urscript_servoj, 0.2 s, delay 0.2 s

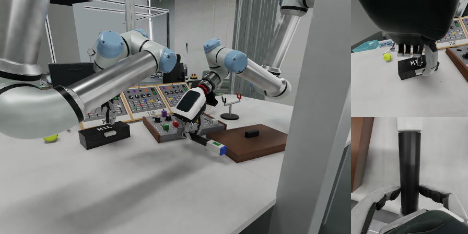R joints 19 -41 107 -231 -113 202, 220 64 64, 0 -4 -100, -14 99 -4, 29, tips 27 106 205, 29 149 206, 11 102 144, -14 105 142, -31 108 141. L joints -30 -120 -123 92 64 80, 451 349 120, -18 -2 -98, 98 13 -18, 41, tips -30 95 213, -33 149 214, -14 98 148, 10 103 143, 26 109 141. Camera -361 557 398, 78 -54 -31, -57 -82 0
servoj([0.3273, -0.7153, 1.8720, -4.0371, -1.9734, 3.5273]) # right
rq_move(176) # right
set_thumb([0.027, 0.106, 0.205]) # right
set_index([0.029, 0.149, 0.206]) # right
set_middle([0.011, 0.102, 0.144]) # right
set_ring([-0.014, 0.105, 0.142]) # right
set_little([-0.031, 0.108, 0.141]) # right
servoj([-0.5196, -2.0885, -2.1461, 1.6001, 1.1249, 1.3925]) # left
rq_move(144) # left
set_thumb([-0.030, 0.095, 0.213]) # left
set_index([-0.033, 0.149, 0.214]) # left
set_middle([-0.014, 0.098, 0.148]) # left
set_ring([0.010, 0.103, 0.143]) # left
set_little([0.026, 0.109, 0.141]) # left

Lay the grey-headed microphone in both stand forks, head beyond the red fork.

servoj([0.2959, -0.7361, 2.0575, -4.3866, -1.6248, 3.7686]) # right
rq_move(255) # right
rq_move(128) # left
set_thumb([-0.030, 0.095, 0.212]) # left
set_index([-0.033, 0.148, 0.214]) # left
